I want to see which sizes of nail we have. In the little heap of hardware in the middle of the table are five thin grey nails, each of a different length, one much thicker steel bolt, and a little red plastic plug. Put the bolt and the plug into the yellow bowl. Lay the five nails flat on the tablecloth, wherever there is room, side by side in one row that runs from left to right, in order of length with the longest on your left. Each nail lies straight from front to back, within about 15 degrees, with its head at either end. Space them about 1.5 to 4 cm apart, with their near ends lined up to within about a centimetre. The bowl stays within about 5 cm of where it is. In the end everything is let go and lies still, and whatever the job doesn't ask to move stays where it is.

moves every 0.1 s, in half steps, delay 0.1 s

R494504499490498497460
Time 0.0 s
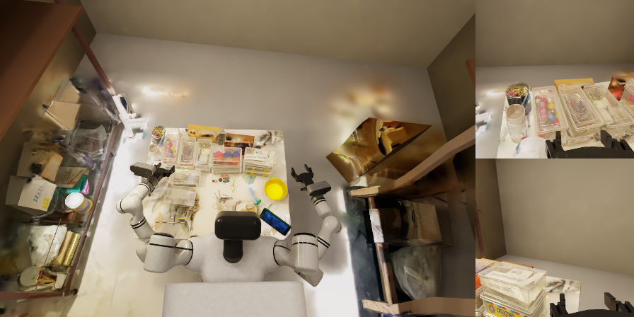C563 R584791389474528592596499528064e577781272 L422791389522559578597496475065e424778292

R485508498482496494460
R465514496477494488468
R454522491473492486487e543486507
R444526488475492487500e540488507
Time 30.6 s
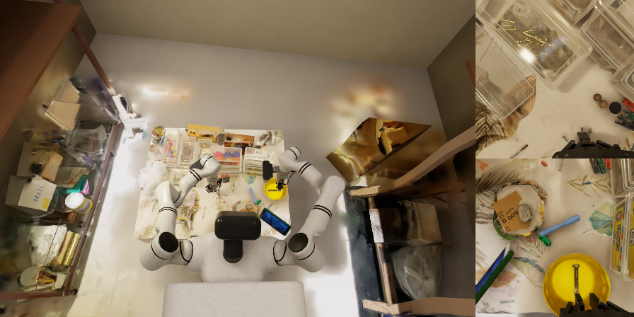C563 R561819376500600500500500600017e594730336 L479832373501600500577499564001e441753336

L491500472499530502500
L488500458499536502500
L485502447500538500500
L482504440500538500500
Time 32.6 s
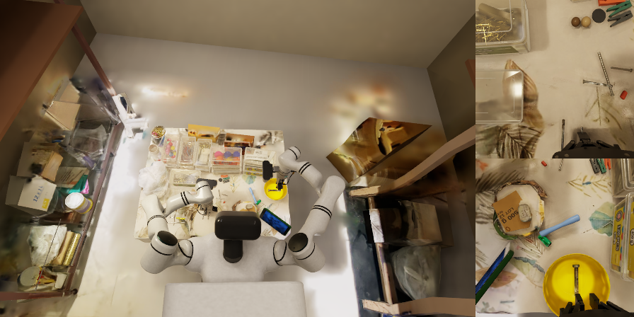C563 R561819376500600500500500600017e594730336 L472840346500600500599500489001e425762324

L501512498
L501506498
hold
hold
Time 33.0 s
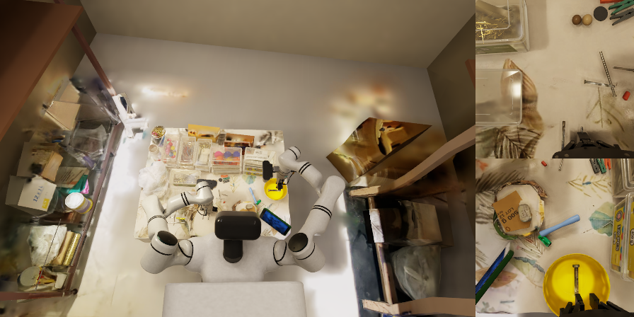C563 R561819376500600500500500600017e594730336 L472842345500600500599500489001e425762324

hold
L501500498500502500513
L501496498500502500513
L500474500500500500510
L500452500
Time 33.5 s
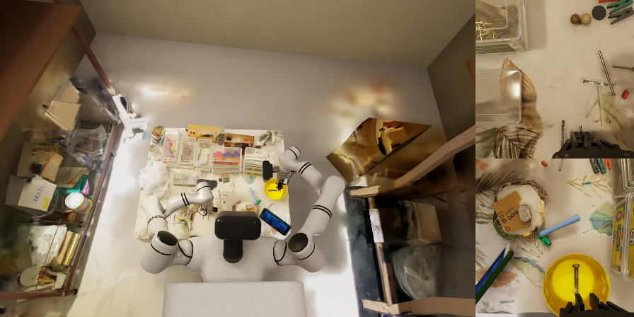C563 R561819376500600500500500600017e594730336 L473840345500600500599500488013e425762324

L500456504500490500500
L500470507500480500500
L503486511500472500500
L508496514500466500500
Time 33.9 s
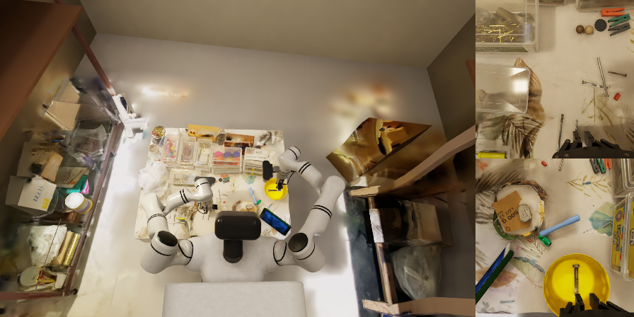C563 R561819376500600500500500600017e594730336 L473833346500600500600500502013e426760326

L510500515499464502500
L512498519500466500500
L514498520500466500500
L511500521500464500500
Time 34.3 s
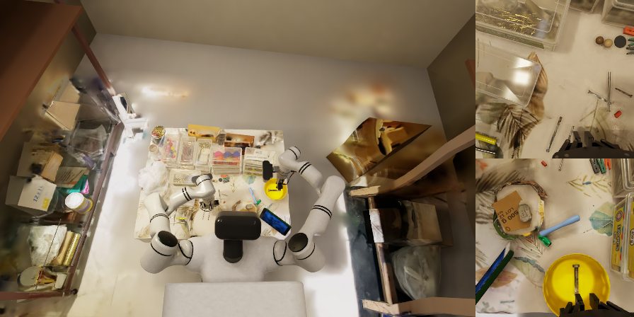C563 R561819376500600500500500600017e594730336 L475833350500600500596500529013e430761327

L514498520500466500500
L512498519500466500500
L514498520500466500500
L512500519500466500500
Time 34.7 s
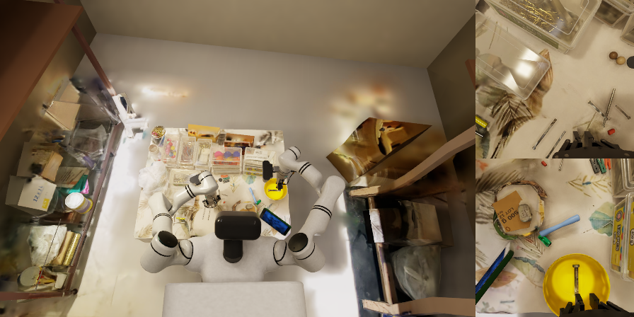C563 R561819376500600500500500600017e594730336 L477833354500600500585500553013e434762328

L514500520500466500500
L514500520500464500500
L514498520500464500500
L514498520500466500500
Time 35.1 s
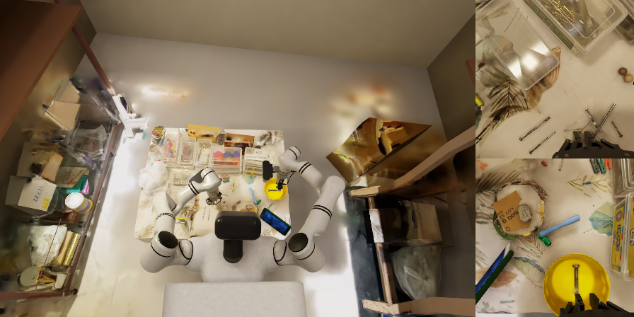C563 R561819376500600500500500600017e594730336 L480833358500600499567500574013e438762329

L514500520500466500500
L514504520500470500500
L511504513502480501500
L508504510503484499500e502490508
